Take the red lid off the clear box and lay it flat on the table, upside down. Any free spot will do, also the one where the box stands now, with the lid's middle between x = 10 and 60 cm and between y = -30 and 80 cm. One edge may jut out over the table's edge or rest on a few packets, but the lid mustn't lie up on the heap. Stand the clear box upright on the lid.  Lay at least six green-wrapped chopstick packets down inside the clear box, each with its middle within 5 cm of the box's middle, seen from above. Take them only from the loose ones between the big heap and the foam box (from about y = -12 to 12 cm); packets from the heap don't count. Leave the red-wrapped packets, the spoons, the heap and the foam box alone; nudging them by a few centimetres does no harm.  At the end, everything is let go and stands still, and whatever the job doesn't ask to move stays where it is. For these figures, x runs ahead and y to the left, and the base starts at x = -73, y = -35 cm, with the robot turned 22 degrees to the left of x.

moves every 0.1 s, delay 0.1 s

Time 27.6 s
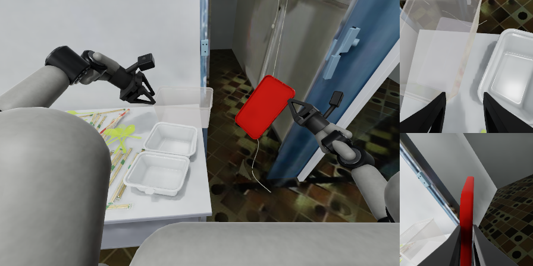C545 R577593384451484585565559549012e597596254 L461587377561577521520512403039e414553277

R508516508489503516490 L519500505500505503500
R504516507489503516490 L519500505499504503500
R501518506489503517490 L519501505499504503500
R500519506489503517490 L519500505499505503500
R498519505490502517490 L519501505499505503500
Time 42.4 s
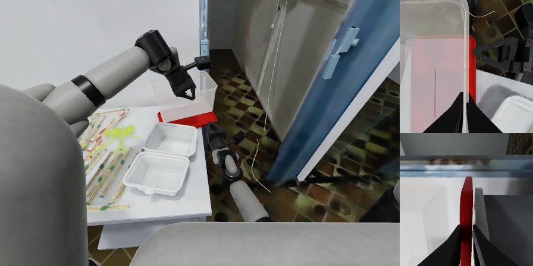C545 R509624388476494597498600505012e550609261 L492592384541588523535508407003e432549297

R502497501 L498498501
R501496502 L499498501
R501496502 L498498501
R501498501 L499498500
R501498500 L499498500
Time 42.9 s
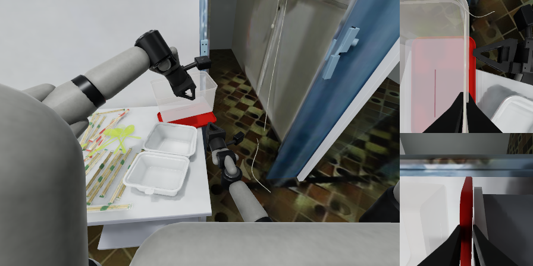C545 R508624388476494597498600506012e549609261 L492592384541588523535508407003e432549297

R501498500 L498499501
R502498501 L498499501
R502498501 L498498501
R501498501 L499498500
R501498500 L499498501
R501498500 L498498501
R501498501 L498499500
R501498501 L499498500
R501498500501500500540 L498498501
R501498500501500500540 L498498501
R501498500500500499533 L498499501
R500498500500500499513 L498499500
L499498501
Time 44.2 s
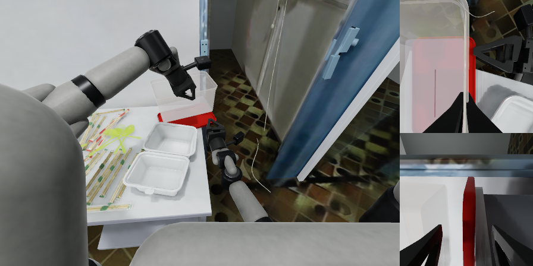C545 R508624388476493597498600506051e550609261 L492592384541588523535508407003e432549297

L498498501
R502499501 L498499500
R502500501 L498499501
R502500494 L498499501
R503500488 L498499501
R509498484 L499498500
R511506478 L499498500
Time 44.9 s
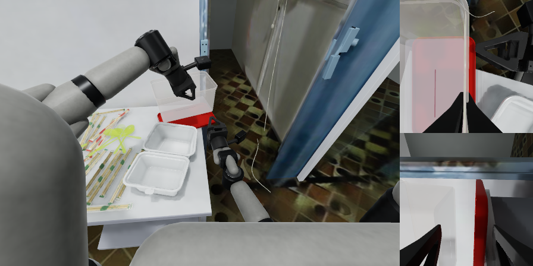C545 R510621387477491597498600509052e551609259 L492592384541588523535508407003e432549297

R522502483 L501512501
R529497489 L504524500
R527495493 L506529499
R524496497 L503522498
R516494499 L500510500
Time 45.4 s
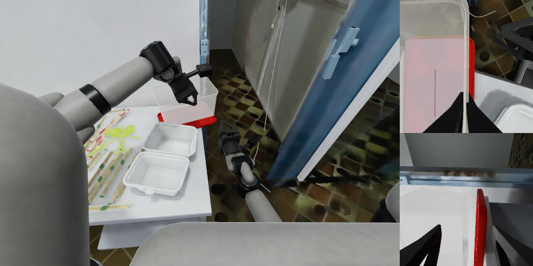C545 R521619380477491597499600509052e557611252 L494599383542588522536507407003e433552297

R515495500 L499503502
R512496500 L499502502
R510498500 L500503502
R508498501 L500502502
R508498501 L499503501
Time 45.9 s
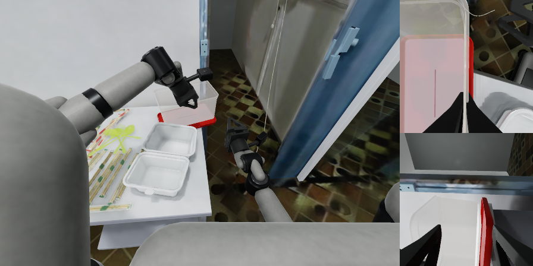C545 R527616381476492597499600508052e561611251 L494601383542588523535507407003e433554297

R507497500 L499503501
R508497500 L499503501
R507498500 L499503501
R504500500 L499503501
L499502500
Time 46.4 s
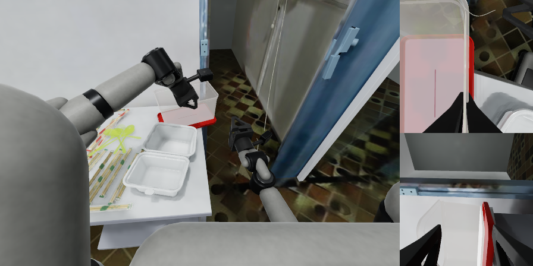C545 R530615381476492597499600508052e562611250 L494601384542588523535507407003e433554297

hold
hold
L499501501
L499501501
hold
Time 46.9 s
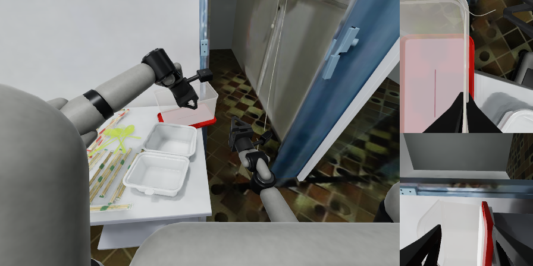C545 R530616381476492597499600507052e563611250 L494602384542588523535507407003e433554297

hold
hold
hold
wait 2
L500500500499500501538
L500500500499500501538
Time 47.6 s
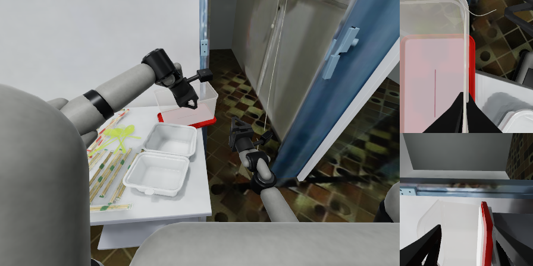C545 R530616381476493597499600507052e563611250 L494602384541588523535508407007e434554297

L500500498499500500529
L500498499500500500509
L499499498
L499499498
L499499499
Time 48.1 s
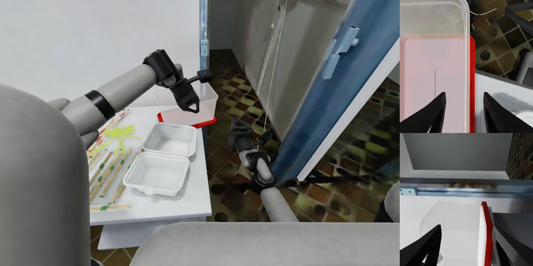C545 R530616381476493597499600507052e563611250 L494603384541588523535508407039e434554297

L499476499
L498453499
L485448489499500500500
L468460480498499501500
L458487474495497502500
